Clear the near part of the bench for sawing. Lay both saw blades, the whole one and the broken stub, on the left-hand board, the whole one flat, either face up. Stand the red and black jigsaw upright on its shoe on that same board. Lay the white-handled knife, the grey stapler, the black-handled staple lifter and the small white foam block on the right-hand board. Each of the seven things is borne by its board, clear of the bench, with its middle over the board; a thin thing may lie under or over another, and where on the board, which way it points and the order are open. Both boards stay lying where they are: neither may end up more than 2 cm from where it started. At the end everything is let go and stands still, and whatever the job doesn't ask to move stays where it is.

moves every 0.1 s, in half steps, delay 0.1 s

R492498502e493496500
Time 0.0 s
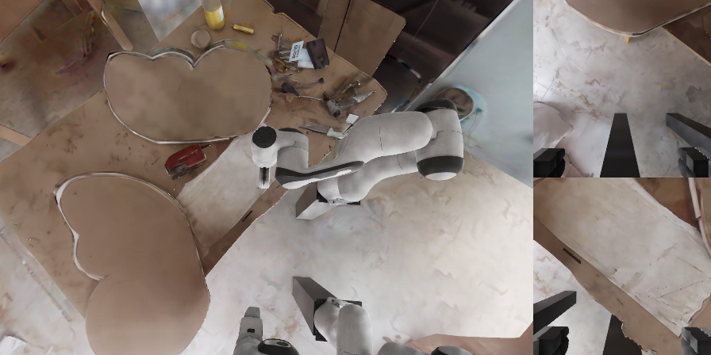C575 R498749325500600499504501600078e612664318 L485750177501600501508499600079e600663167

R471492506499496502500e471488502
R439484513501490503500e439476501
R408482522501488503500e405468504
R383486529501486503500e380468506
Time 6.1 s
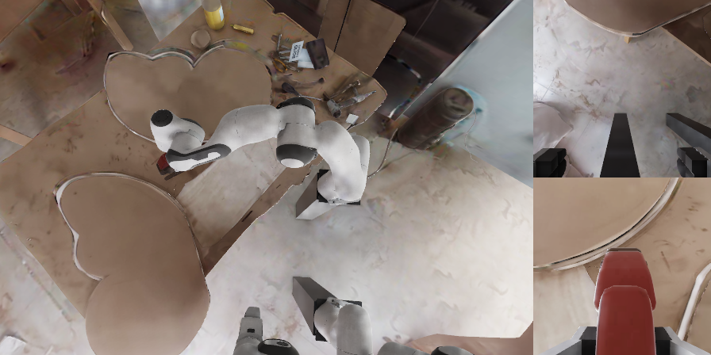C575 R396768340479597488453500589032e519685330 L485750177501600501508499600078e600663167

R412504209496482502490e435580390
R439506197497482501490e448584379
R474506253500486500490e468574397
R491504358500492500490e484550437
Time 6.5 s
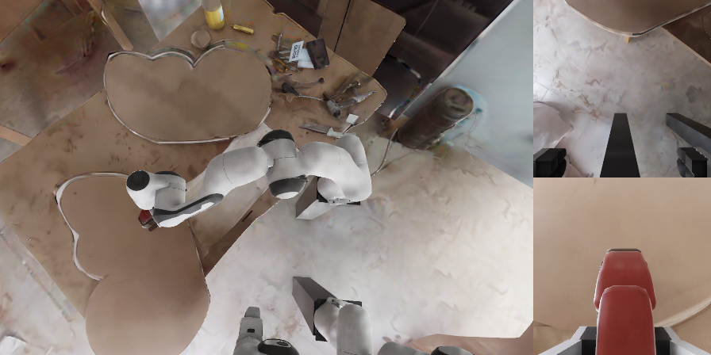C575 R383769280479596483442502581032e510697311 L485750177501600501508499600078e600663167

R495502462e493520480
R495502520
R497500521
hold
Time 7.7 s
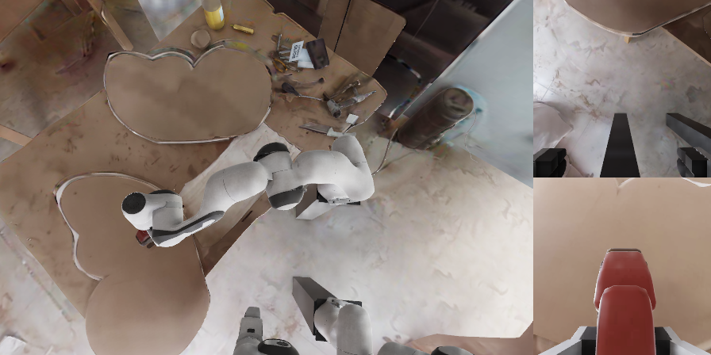C575 R382769269479596482440502580032e509703304 L485750177501600501508499600078e600663167

hold
hold
hold
hold
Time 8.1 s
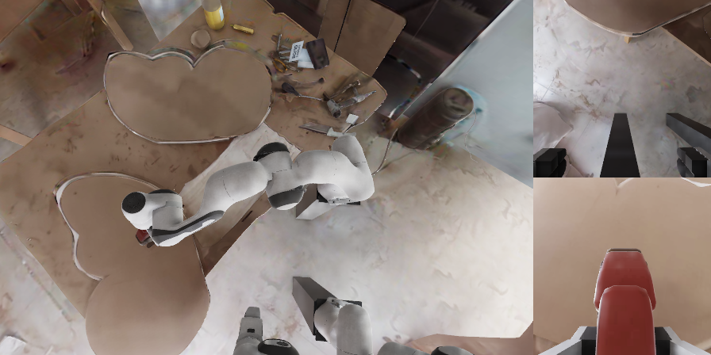C575 R382769269479596482440501580032e508703304 L485750177501600501508499600078e600663167

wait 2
R498524487
R496546472
R496544475
R497522489
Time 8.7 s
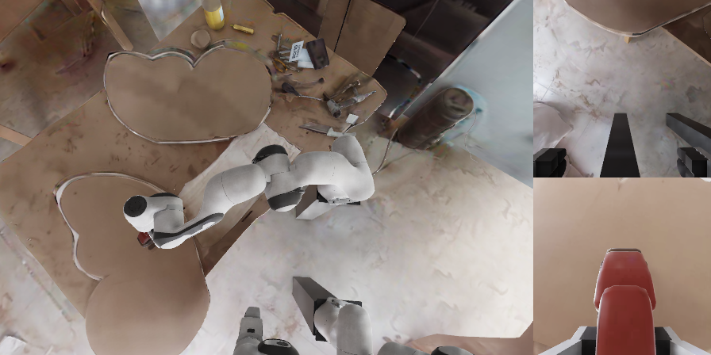C575 R382775266479596482440502580032e507706303 L485750177501600501508499600078e600663167

R500502504
R501508505
R501506498500498500524
R501506498500498500524
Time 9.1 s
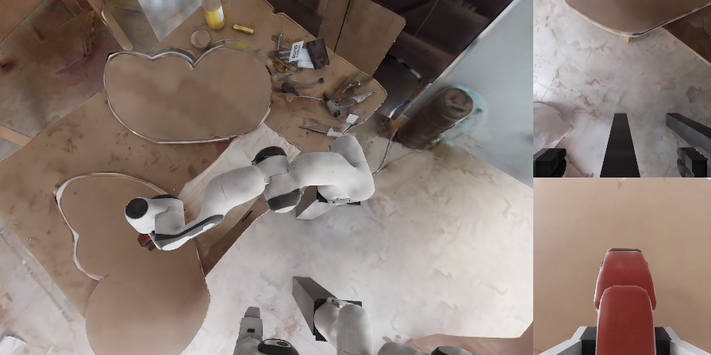C575 R382776266479596482440501580032e507707302 L485750177501600501508499600078e600663167

R501504498498500499523
R508520502500500496505
R508518502
R503494499
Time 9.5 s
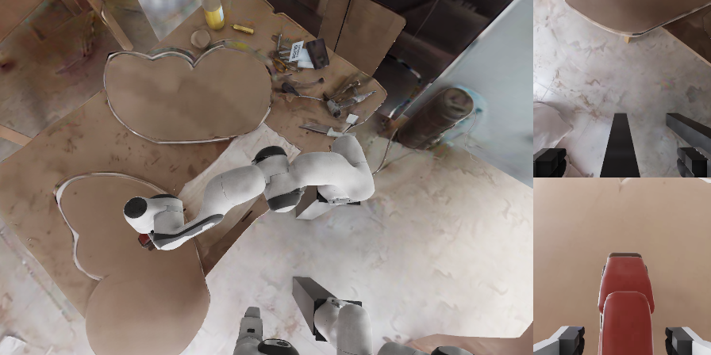C575 R381774265479596482440502580056e507706302 L485750177501600501508499600078e600663167

R511466504501500498521
R517458510501500498521
R520454514501500498511
R520458514
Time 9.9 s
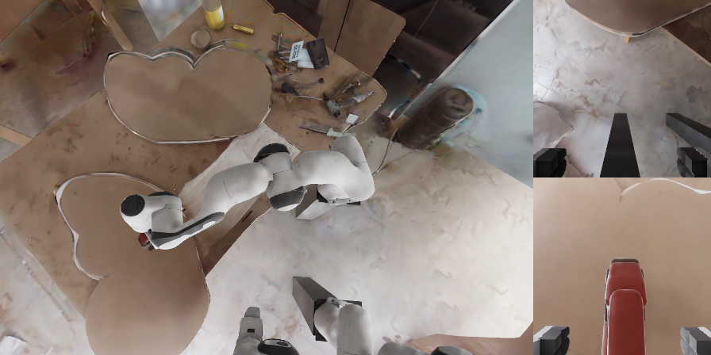C575 R383765266478596482440501580078e509702303 L485750177501600501508499600078e600663167

R514484508
R507508504
R504522500
R502516501
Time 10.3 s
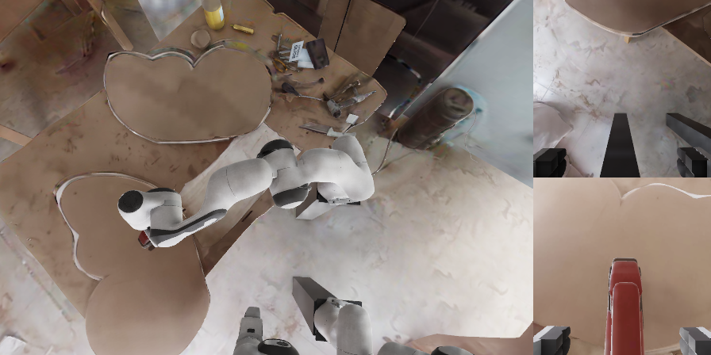C575 R384760268478596482440502580076e511697304 L485750177501600501508499600078e600663167

R503510499
R503512499
R502510501
R500506500
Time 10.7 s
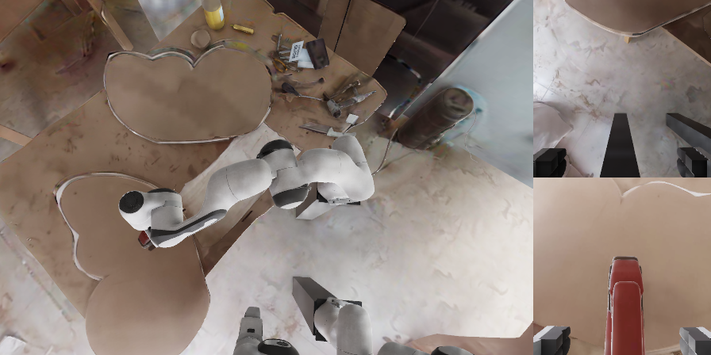C575 R385761268479596482440502580076e511698304 L485750177501600501508499600078e600663167

hold
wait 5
R498500511500502500500e500498504
R494504541501510498500e499496513
R490510587499520497500e499492530
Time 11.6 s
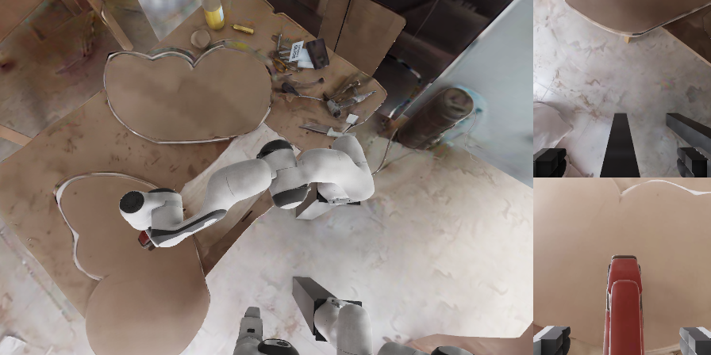C575 R384762269479596483441502581076e511698305 L485750177501600501508499600078e600663167

R490514631498528496500e500486547
R495516666498536496500e502480559
R505520693497544494500e506478569
R520526723497550494500e512476579
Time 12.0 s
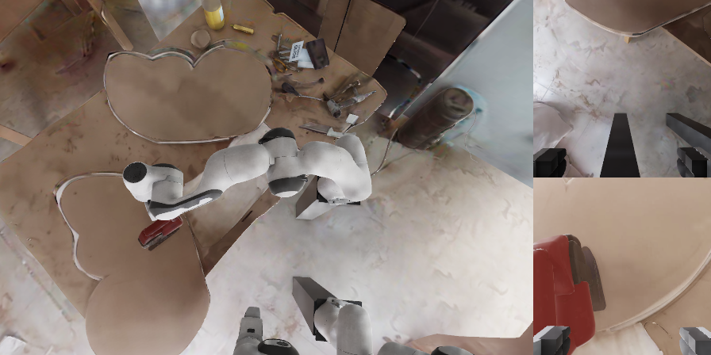C575 R382765300478597487463504593076e511695315 L485750177501600501508499600078e600663167

R539530746497556494500e519474586
R565532764497562494500e530470592
R593532771497566494500e538468592
R624534775497572494500e549468594
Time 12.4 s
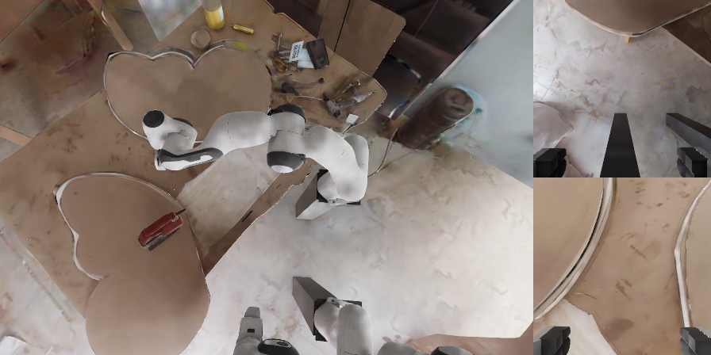C575 R392772355479598495509507599076e516690334 L485750177501600501508499600078e600663167

R657536769495574492500e560468591
R689538755494576494500e570466586
R716536736494580494500e580466577
R741536709494582494500e588466568
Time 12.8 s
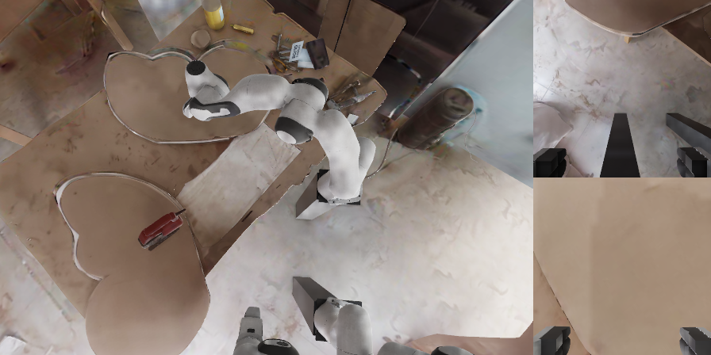C575 R429780415484599503564508577076e528684353 L485750177501600501508499600078e600663167

R760536677494580494500e594468558
R775536644495580497500e598468546
R780536607495580497500e601468534
R778534571495578497500e599470521
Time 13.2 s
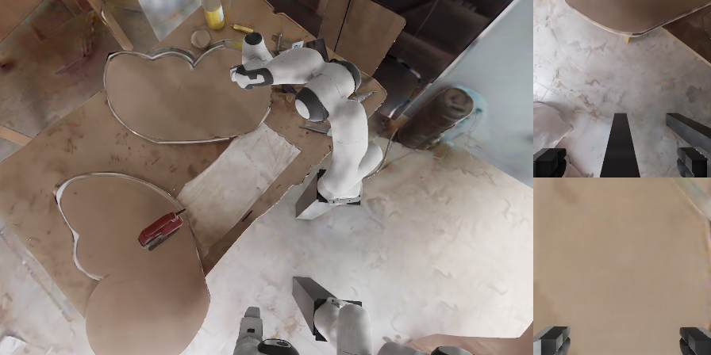C575 R487788453491599506597507523076e548678365 L485750177501600501508499600078e600663167

R771530537495576497500e596472510
R759528506495574497500e592474498
R740526479494572499500e585476490
R717524459496566500500e577478483
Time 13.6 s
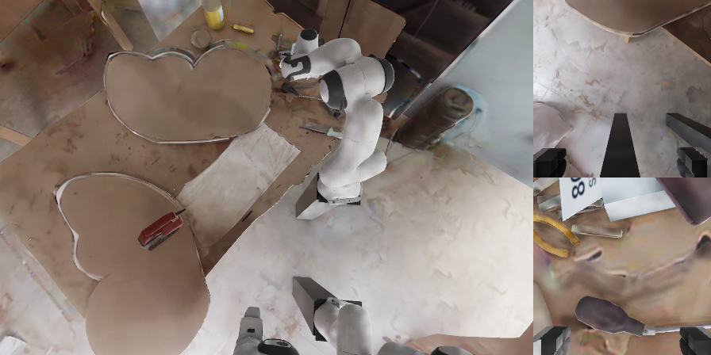C575 R545795460497600505593505464076e568673368 L485750177501600501508499600078e600663167

R694520443496562500500e567480477
R666518431497556498500e557482473
R641516430497550498500e548484473
R617514432498544499500e540486475
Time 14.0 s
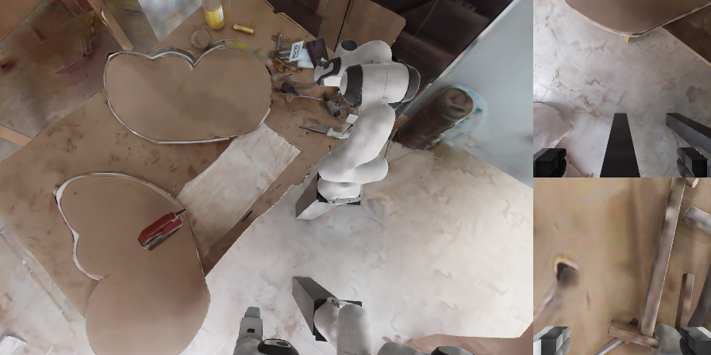C575 R587800448500600502567502425076e582669364 L485750177501600501508499600078e600663167

R590510437497538501500e532490477
R566506446499530502500e524490479
R544504461499520502500e516494484
R522502478500510500500e510496492
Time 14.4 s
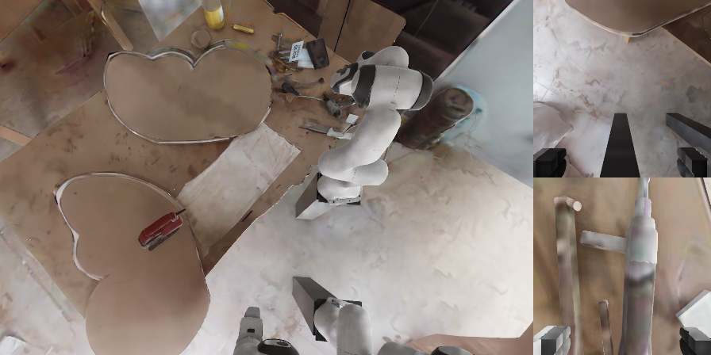C575 R606803436500600501545501410076e588667360 L485750177501600501508499600078e600663167

R504500493e502498497
R496498500
hold
hold
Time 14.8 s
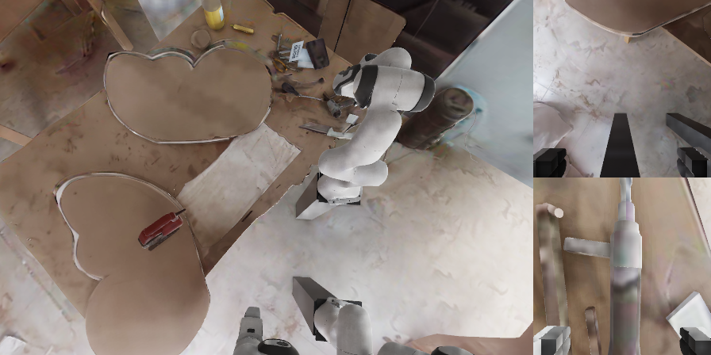C575 R608803434500600501542500409076e589667360 L485750177501600501508499600078e600663167

hold
R512520514504506498500
R527544530505512496500
R524542526502506497500
R505536512
R493526500
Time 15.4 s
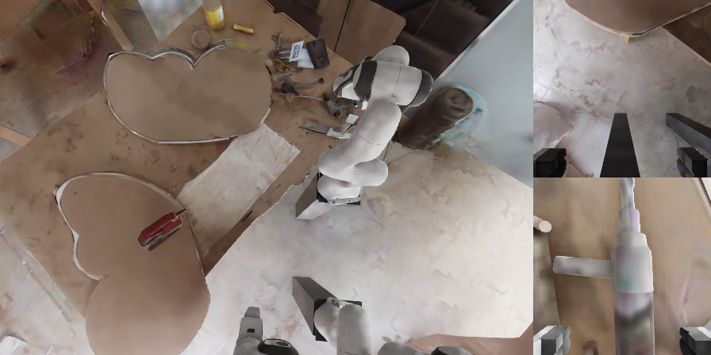C575 R611810438502600502538501407076e591672367 L485750177501600501508499600078e600663167

R487534495
R487536495
R478520494
R473510491
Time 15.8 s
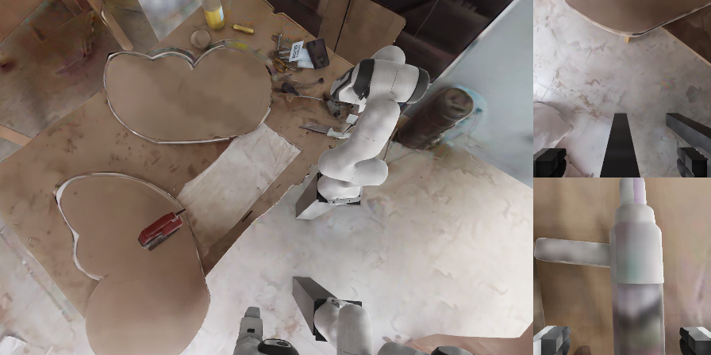C575 R608816437502600502538501407076e591674370 L485750177501600501508499600078e600663167

R476504490
R479500492
R489498496501500498460
R497500498500500500460
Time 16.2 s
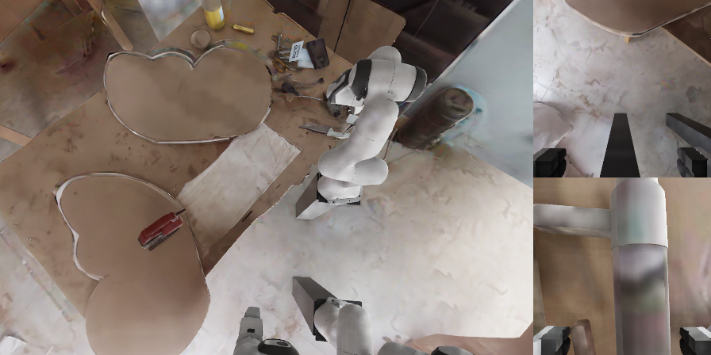C575 R604817435502600503538502407070e589674370 L485750177501600501508499600078e600663167

R501502498500500500460
R501502498500502500460
R501502498500502500460
R501492498
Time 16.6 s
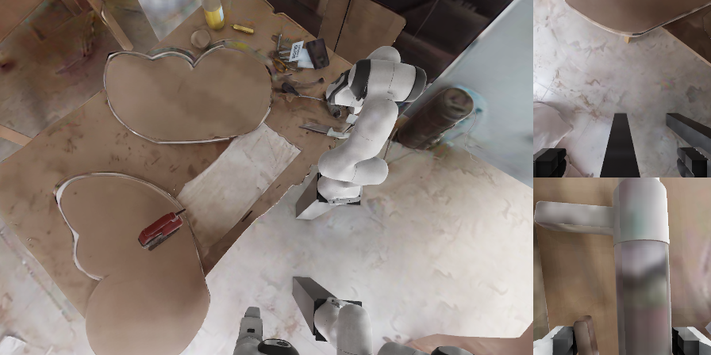C575 R603817435502600503538502407063e589674370 L485750177501600501508499600078e600663167

R503482499
R500444500
R498408503
R492392502
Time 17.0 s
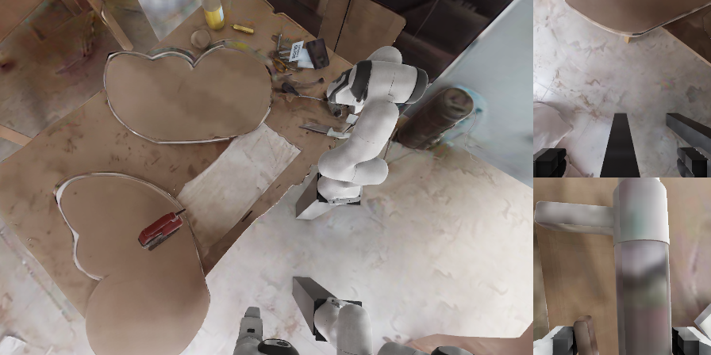C575 R604811435502600503537502407063e588671366 L485750177501600501508499600078e600663167

R488404497
R491450499
R497484501
R502502504
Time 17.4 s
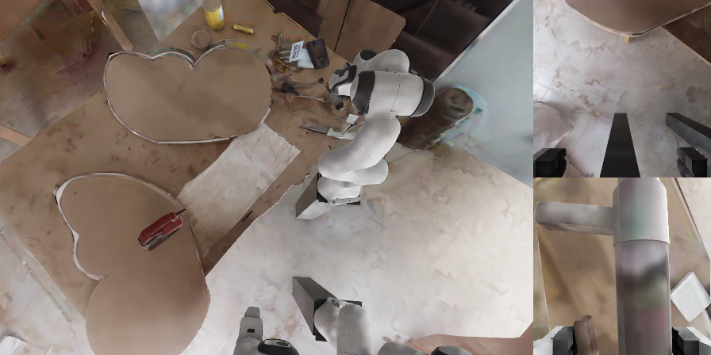C575 R602796435502600503537502407063e585664353 L485750177501600501508499600078e600663167

R501498505
R500490507
R500490504
R499494502
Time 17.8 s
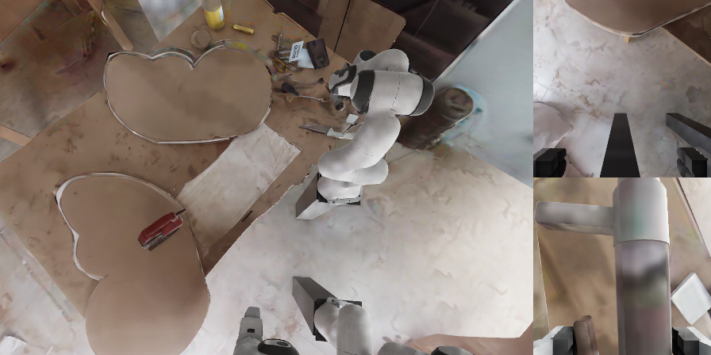C575 R602796435502600503537502407063e586664353 L485750177501600501508499600078e600663167

hold
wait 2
R493498508500496500490e498502503
R467498529500490500490e492506514
R426498559500484500490e480512530
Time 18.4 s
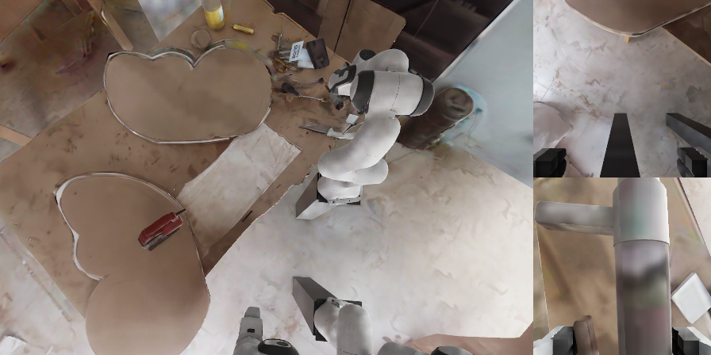C575 R600796436503600503539502408063e585664354 L485750177501600501508499600078e600663167

R381498583498476499490e467522548
R343500593498470499490e451528555
R307498591498466499490e437534556
R272500579498462499490e421542555
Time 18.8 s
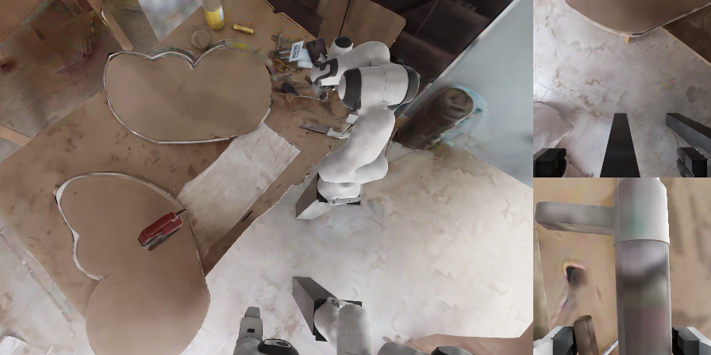C575 R572795453503600504557502418063e576668362 L485750177501600501508499600078e600663167

R238502555497460498490e404548548
R216504525498458496490e393554537
R205504489498456496490e384558520
R206506452499458497490e381560504
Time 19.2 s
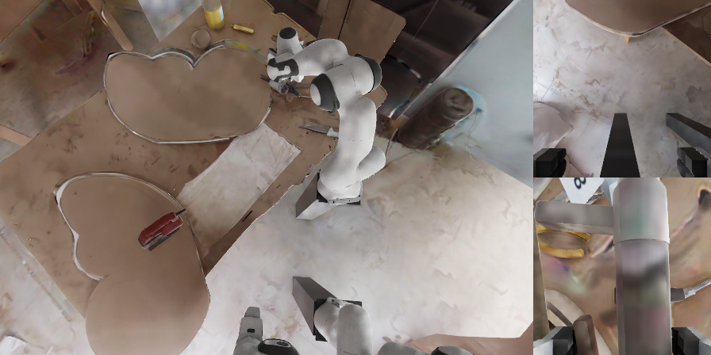C575 R514795460503600504581500441063e556678369 L485750177501600501508499600078e600663167

R219508418498460499490e383562487
R241510392499462497490e391562473
R275510377499466497490e402558465
R313508376499470497490e418552461
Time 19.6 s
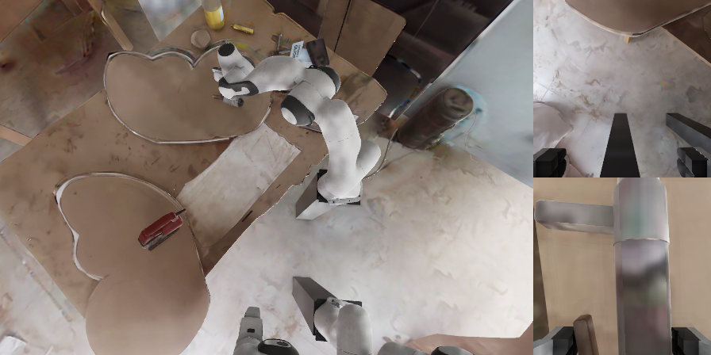C575 R454796439503600505595499469063e532690366 L485750177501600501508499600078e600663167

R357508388498476499490e436544462
R402506414498484499490e454534471
R449506453498492499490e477520484
R487504490e492508498
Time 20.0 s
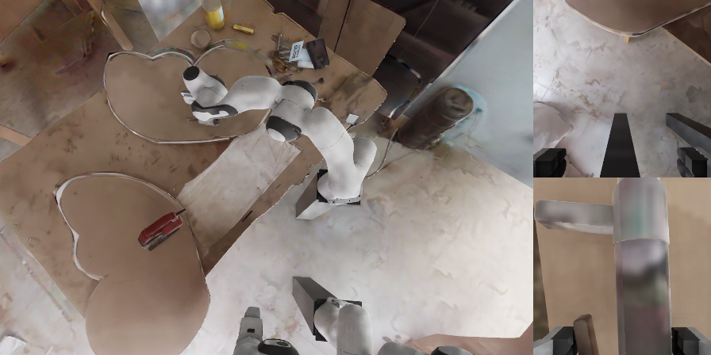C575 R426797416503600505599498485063e520698358 L485750177501600501508499600078e600663167

R502504508
R502504504
R498504496
R498504496
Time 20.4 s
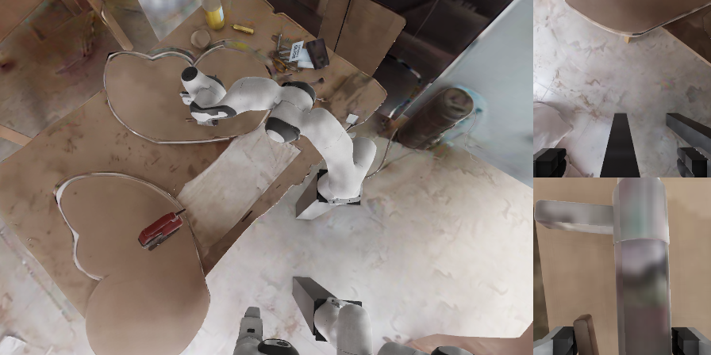C575 R425797416503600505599497486063e519699358 L485750177501600501508499600078e600663167

hold
hold
hold
hold
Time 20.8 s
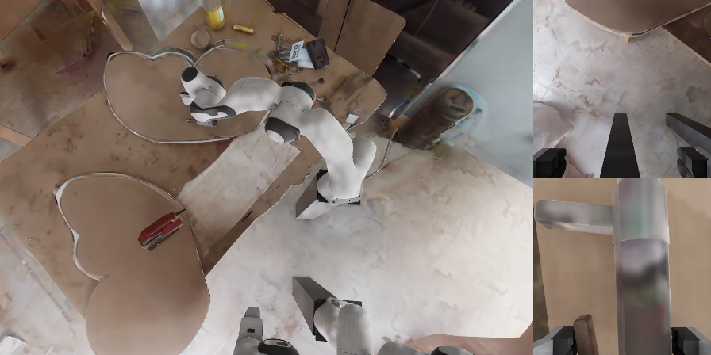C575 R425797416503600504599497486063e518700358 L485750177501600501508499600078e600663167

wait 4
R491528499
R480556498
R479560499
R488530500
R499500502
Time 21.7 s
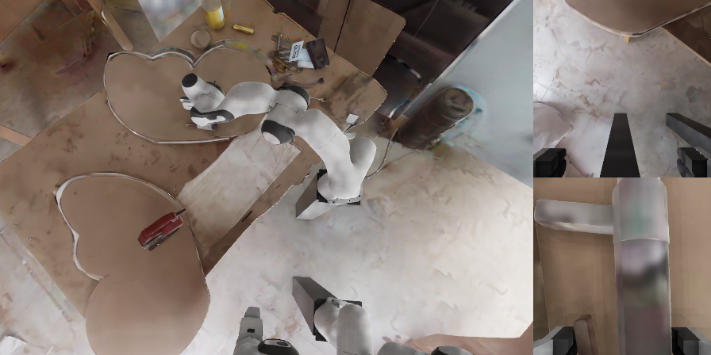C575 R422807415503600504599498486063e515706359 L485750177501600501508499600078e600663167

R503504499
R503508499
R500504500502500501514
R500504500502500501508
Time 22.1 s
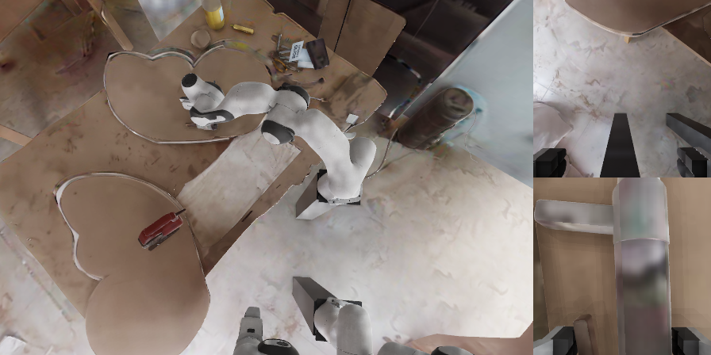C575 R422807415503600504599498486063e515706359 L485750177501600501508499600078e600663167

R502502501501500498507
R505504499
R505496499
R501484498
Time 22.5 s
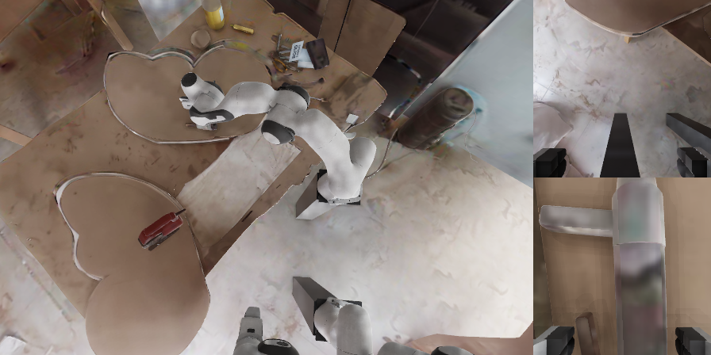C575 R422806415503600504599498486070e516706359 L485750177501600501508499600078e600663167

R503450499
R507426500
R521418503
R531428507
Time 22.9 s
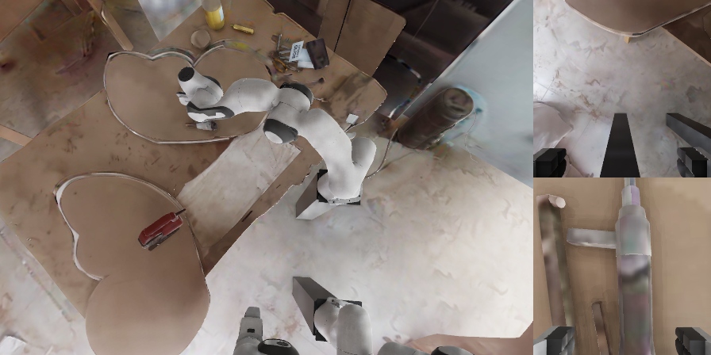C575 R422794416503600505599498486070e518701358 L485750177501600501508499600078e600663167

R525468505
R509496501
R500512496
R498506499
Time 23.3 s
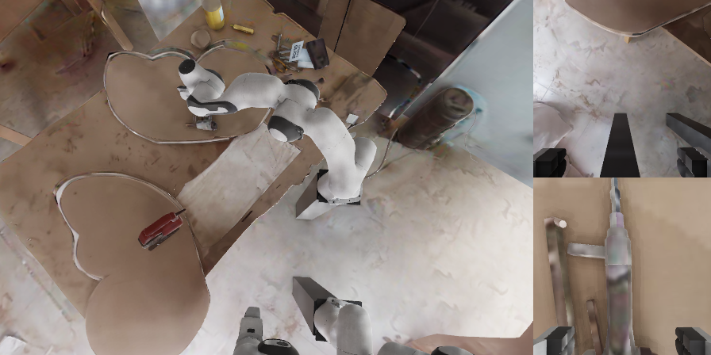C575 R426788417503600505599497486070e521695357 L485750177501600501508499600078e600663167

hold
hold
hold
hold
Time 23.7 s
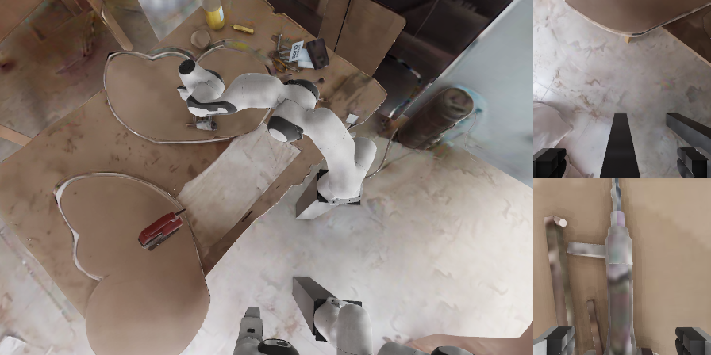C575 R426788417503600504599497486070e521695357 L485750177501600501508499600078e600663167

hold
R503502502e502498501
R512504512500496500500e505496503
R524506523499492502500e511494509
R535506535499488502500e516490512
R547508539497484501500e520486517
R554510546498482499500e524486519
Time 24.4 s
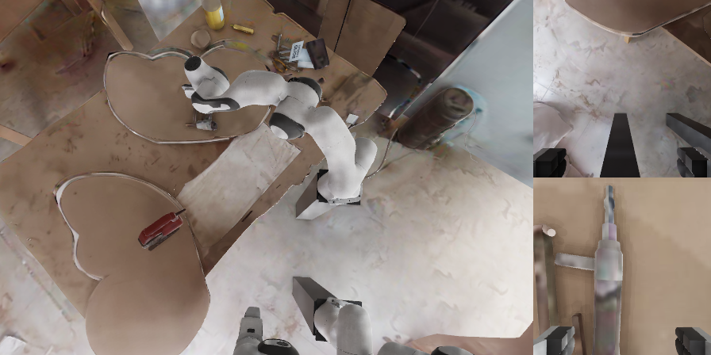C575 R432789422503600504600497493070e523694359 L485750177501600501508499600078e600663167

R565512552499480502500e527484521
R576512556499478502500e532482521
R586514555497476501500e536480521
R592514557497474501500e538482522
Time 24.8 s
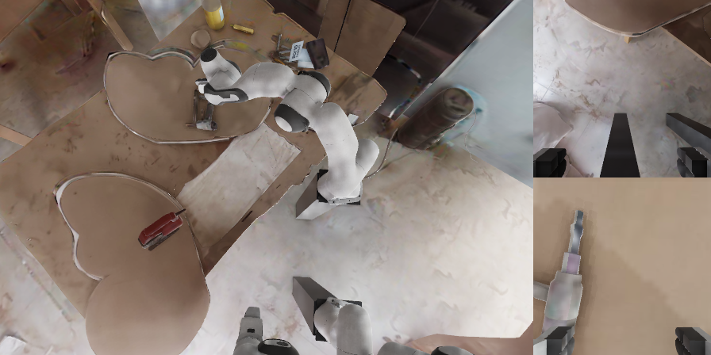C575 R447792434503600503600497509070e529691363 L485750177501600501508499600078e600663167

R597516555497472501500e541482522
R604516552497470501500e542480520
R607516547496470502500e544480519
R610516542498470503500e545480517
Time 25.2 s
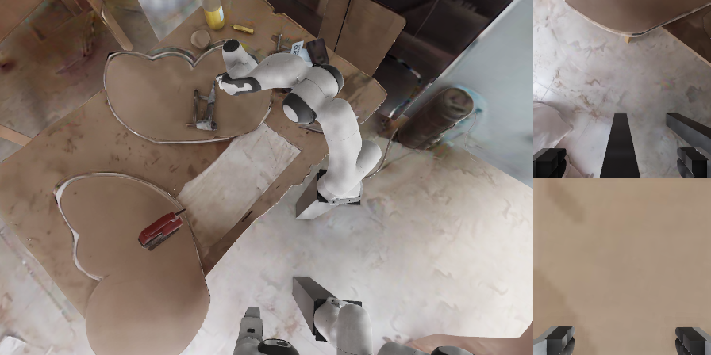C575 R468796446503600501595497530070e537688368 L485750177501600501508499600078e600663167

R615516538498470503500e547478514
R613516529499470502500e547480511
R611514524499470502500e545480510
R608514517499470502500e544482508
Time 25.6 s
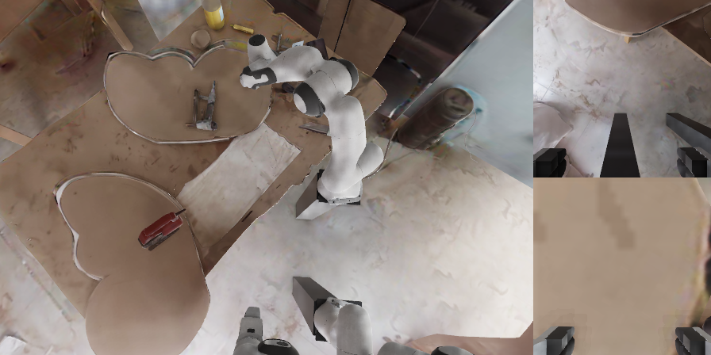C575 R493800455502600500586498551070e547684372 L485750177501600501508499600078e600663167

R606512514499472502500e544482505
R600512508501474503500e540484503
R592510501501476503500e538484499
R584510496499478502500e533486499
